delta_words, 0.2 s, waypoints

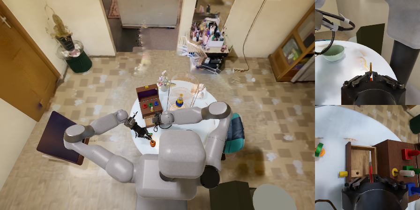R -20 1268 571, -31 87 39, -23 -47 85, 8. L -34 1213 358, 75 46 -47, -53 -1 -85, 4. Camera 1331, 0 88 48, 100 0 0

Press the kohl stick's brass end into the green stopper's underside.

R left 1 down 10 tipnear 1 ccw 1 tipright 1 close 6 L right 0 tipaway 0 close 4
